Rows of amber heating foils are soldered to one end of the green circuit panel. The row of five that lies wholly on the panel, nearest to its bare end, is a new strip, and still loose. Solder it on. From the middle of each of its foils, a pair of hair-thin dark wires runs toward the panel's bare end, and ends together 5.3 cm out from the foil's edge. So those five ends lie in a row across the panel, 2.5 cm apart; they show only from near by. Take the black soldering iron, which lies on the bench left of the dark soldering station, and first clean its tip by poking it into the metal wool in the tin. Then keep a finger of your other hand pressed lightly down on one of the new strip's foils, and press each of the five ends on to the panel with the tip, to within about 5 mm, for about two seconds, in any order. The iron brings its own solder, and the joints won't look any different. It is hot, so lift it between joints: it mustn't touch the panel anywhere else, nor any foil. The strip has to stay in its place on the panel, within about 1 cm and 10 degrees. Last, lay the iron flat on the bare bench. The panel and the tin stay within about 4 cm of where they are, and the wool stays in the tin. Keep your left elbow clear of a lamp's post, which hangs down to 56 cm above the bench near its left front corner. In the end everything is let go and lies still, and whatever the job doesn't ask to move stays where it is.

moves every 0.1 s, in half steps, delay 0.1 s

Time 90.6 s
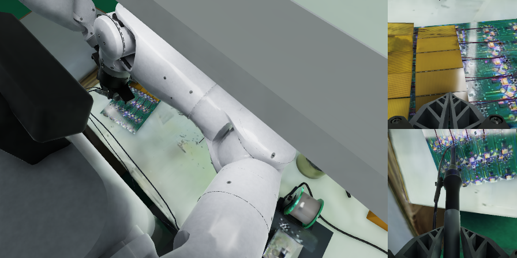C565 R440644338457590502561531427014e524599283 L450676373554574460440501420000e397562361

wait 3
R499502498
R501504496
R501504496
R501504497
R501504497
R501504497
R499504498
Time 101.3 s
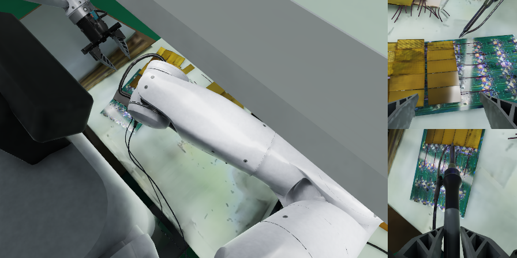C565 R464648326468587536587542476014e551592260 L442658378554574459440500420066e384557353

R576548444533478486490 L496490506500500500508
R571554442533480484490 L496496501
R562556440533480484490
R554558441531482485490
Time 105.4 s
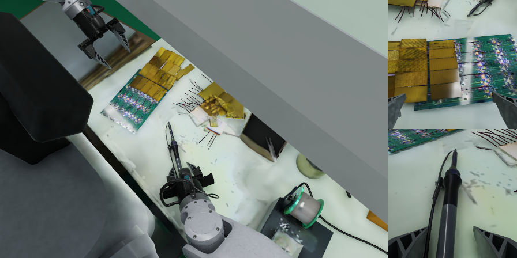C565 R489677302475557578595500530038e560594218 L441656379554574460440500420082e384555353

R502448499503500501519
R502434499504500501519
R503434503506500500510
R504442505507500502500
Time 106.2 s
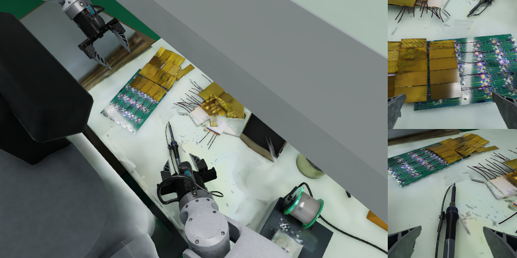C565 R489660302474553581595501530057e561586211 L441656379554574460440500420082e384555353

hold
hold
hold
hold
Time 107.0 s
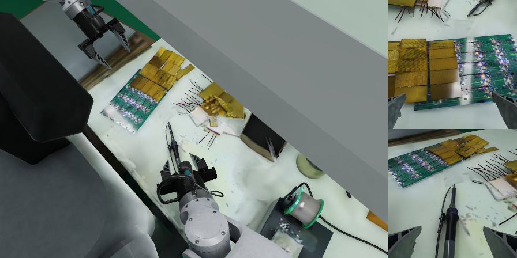C565 R489660302474553581595500530057e561586211 L441656379554574460440500420082e384555353

hold
hold
hold
hold
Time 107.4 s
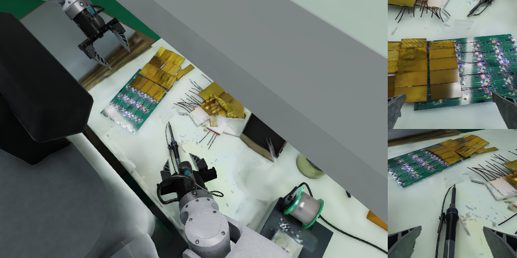C565 R489660302474553581595500530057e561586211 L441656379554574460440500420082e384555353

done
